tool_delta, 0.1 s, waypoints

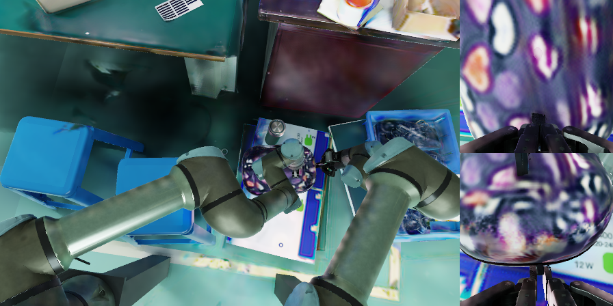R 425 1343 275, -41 91 1, 3 1 100, 10. L 305 1291 259, 26 96 -1, 2 0 100, 1. Camera 1530, 1 97 24, 100 -1 0

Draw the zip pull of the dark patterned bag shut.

R501514499500500499490 L500500500500501500499
